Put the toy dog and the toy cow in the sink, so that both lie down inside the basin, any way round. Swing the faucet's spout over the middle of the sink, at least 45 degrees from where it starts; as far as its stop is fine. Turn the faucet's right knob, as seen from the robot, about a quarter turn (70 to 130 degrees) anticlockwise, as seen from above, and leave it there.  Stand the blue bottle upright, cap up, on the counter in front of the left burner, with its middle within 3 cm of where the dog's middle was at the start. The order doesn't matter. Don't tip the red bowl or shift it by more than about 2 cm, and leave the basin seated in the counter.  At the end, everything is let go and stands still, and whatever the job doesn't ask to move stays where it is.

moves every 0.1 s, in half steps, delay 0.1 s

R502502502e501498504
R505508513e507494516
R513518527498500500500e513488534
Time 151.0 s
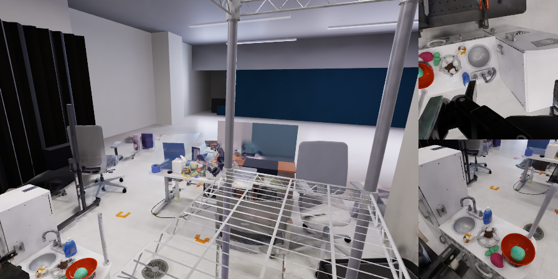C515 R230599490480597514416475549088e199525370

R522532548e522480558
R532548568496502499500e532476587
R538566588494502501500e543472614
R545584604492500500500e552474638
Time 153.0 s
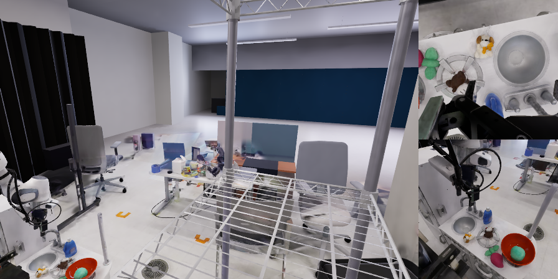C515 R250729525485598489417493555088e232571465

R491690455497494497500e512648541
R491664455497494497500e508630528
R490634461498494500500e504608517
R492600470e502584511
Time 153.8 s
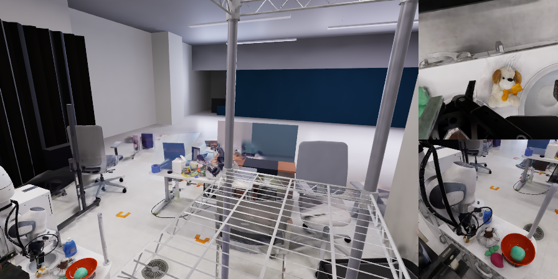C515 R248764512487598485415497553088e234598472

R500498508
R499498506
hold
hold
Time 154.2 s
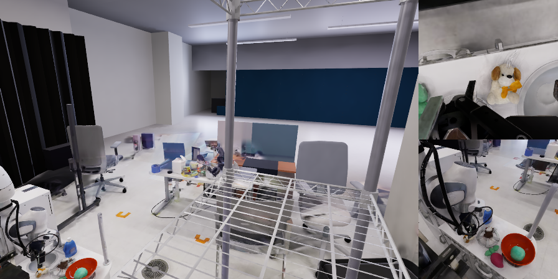C515 R248764513487598485415497553088e233598472

hold
hold
hold
hold
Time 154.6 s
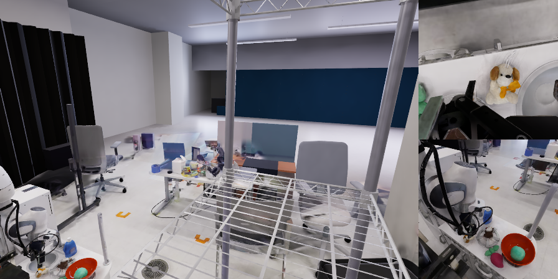C515 R248764513487598486415496553088e233598472

hold
R502522498498500498484
R502546498498500498484
R502546498498500498488
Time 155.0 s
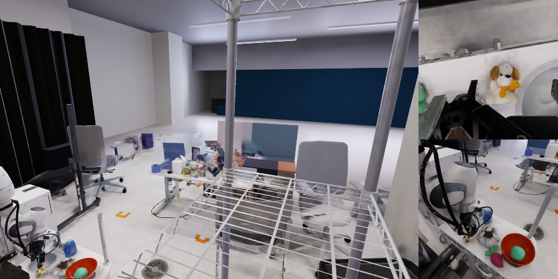C515 R248765513487598486415496553073e233600472

R502556500
R503556503
R505554505
R505544505
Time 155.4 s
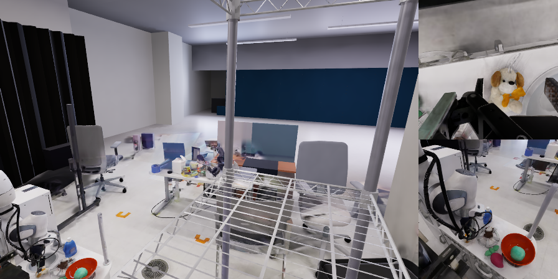C515 R247771512487598485415496553071e233606472

R505538505
R505532505
R505528505
R505526503
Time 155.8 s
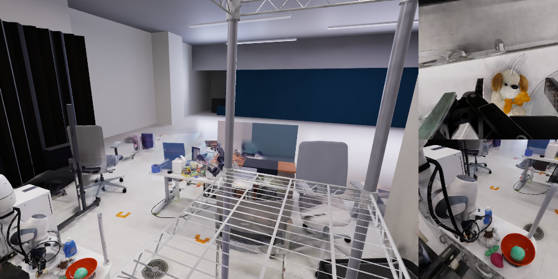C515 R247776513487598486415496552071e233610472

R503526503
R504522501
R504520501
R504518499
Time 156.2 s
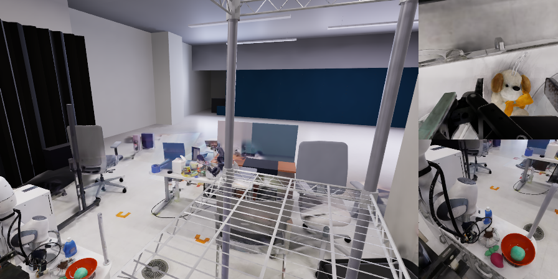C515 R248779513487598486415496552071e233613472

R504514499
R504510499
R504506499
R504504499
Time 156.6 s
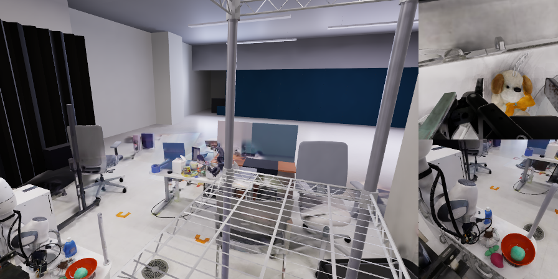C515 R248780513487598487415496552071e233615472

R503504497498500500460
R503504497498500500460
R503502495498500500460
R503502497498500500460
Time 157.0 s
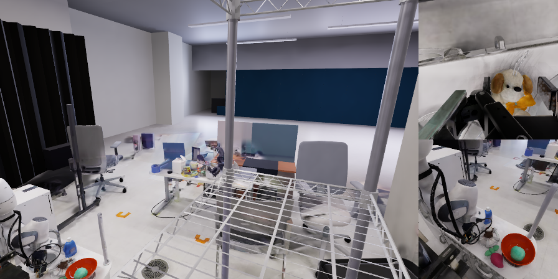C515 R248780514487598487415496552047e233615472

R503500497498500500460
R502500498498500500463
R500498498498500500463
R500498498498500500462
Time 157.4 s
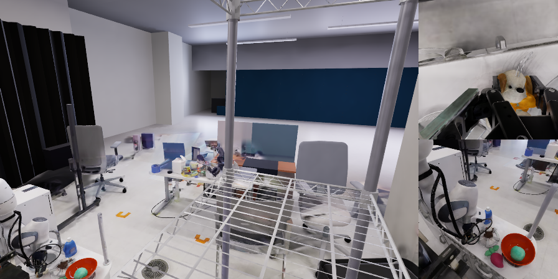C515 R248780513487598486415496552038e233616472

hold
hold
hold
hold
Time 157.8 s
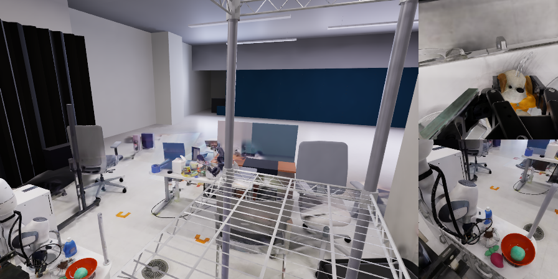C515 R248780513487598486415497552038e233615472

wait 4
R498470500
R498442500
R487414512504496501490
R475392519507490504490
R456410535515482505490
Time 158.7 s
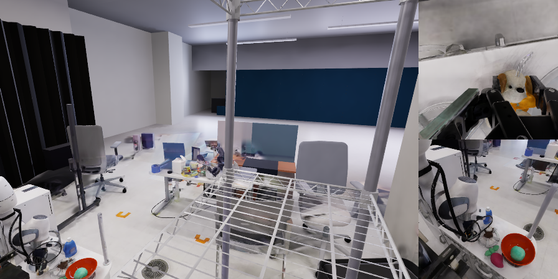C515 R248776516488598487415497552038e233612472

R438438548521474509490
R436466550525472509490
R435492554527470510490
R438506558530468511490
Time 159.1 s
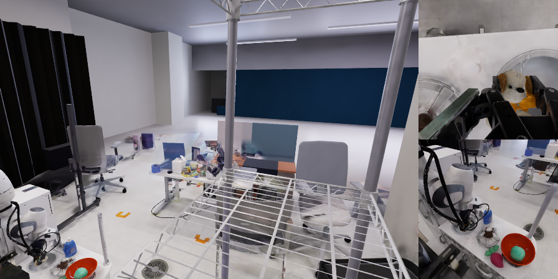C515 R241768524486599492410491543038e232605473

R446514562531470509490
R454536562531474509490
R462558563529476508490
R471562557525482507490
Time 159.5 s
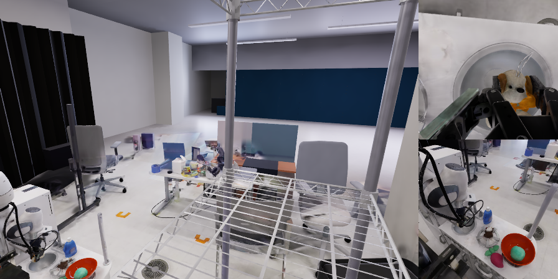C515 R230770532482598501405482527038e233609472

R484572546522488505490
R494572538518492502490
R502568531516494501490
R502558529514496501490
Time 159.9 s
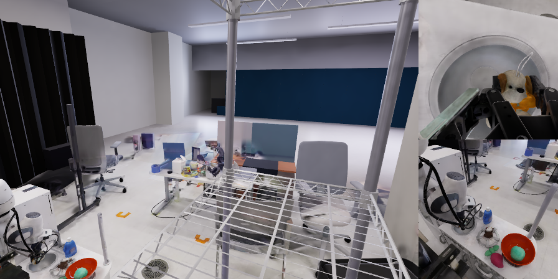C515 R228779535480598504404480521038e233619471

R503548525512498501490
R503540523512498503490
R504532521510498502490
R502528519508498502490
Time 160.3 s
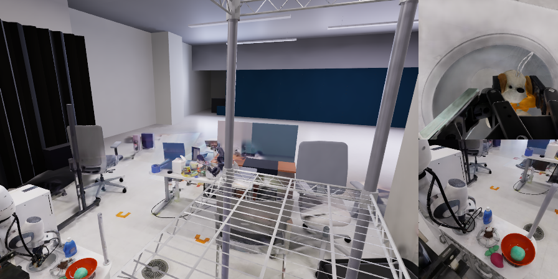C515 R228785536480598506404479521038e232627469

R501526515508498502490
R499522512506496501490
R498520510506496501490
R498520510505496503490
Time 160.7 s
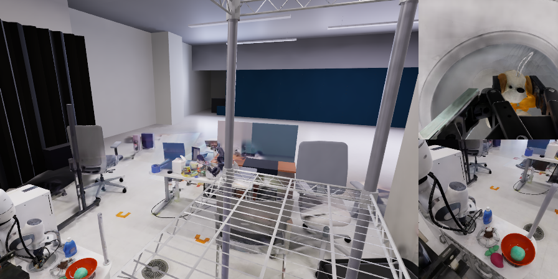C515 R228788537480598507404479521038e231631468

R498514510505496503490
R500510510505496503490
R498506508505498503517
R498504508503498503517
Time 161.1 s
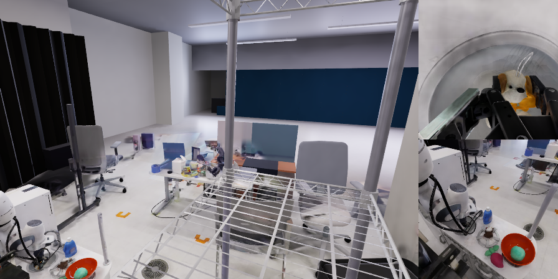C515 R228789537480598507404479520038e231632467

R498504508503498503517
R498502508503498503509
R499502506
hold
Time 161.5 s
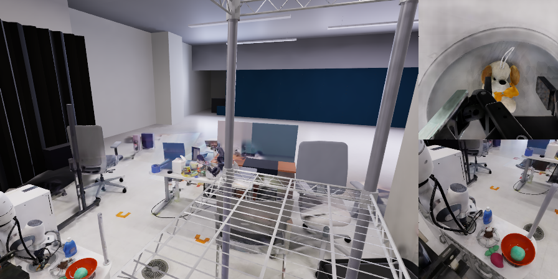C515 R228789538480598508404479519054e231633467

hold
hold
hold
hold
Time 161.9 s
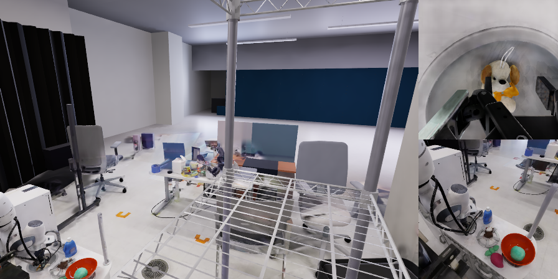C515 R228790538479597509404478519054e231634467

hold
hold
hold
hold
hold
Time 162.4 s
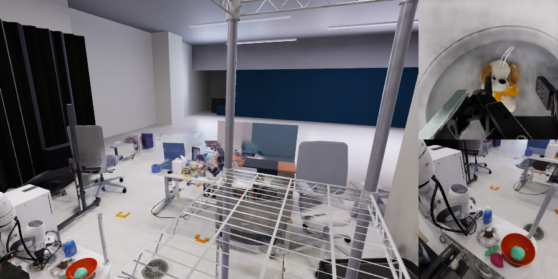C515 R228790538479597509404478519054e231634467

R500472498
R503442497
R510396494
R515356489
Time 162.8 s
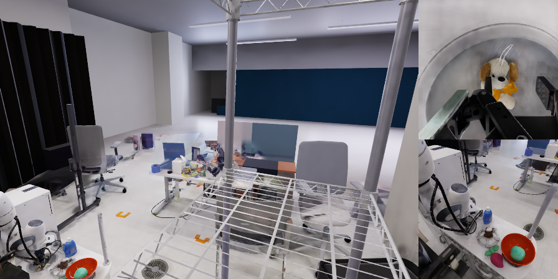C515 R228788539479597509404478519054e232631467

R540338478497496495500
R563334464495492493500
R554376456495492493517
R567412447494492490517
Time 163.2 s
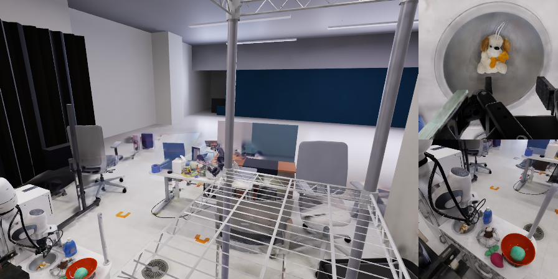C515 R235768542480598510404479517058e237614470

R575446445492490488513
R587462447491488486500
R568472459492490488500
R571474464492488488500
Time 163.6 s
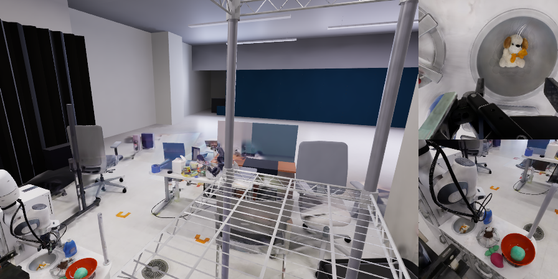C515 R246763537485599508402484514070e240605470

R577476467492486488500
R591476468491484486500
R575478473492488488500
R578478478492488488500
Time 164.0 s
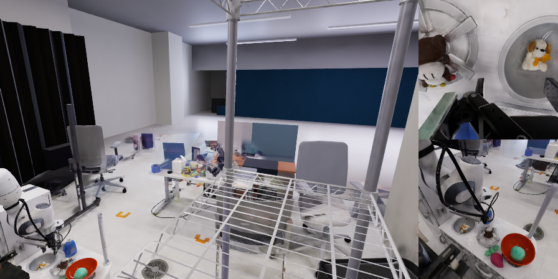C515 R257761534490599505401489509070e242604469

R576480482492488488500
R577482484492488488500
R572482487494488489500
R557484490496490491500
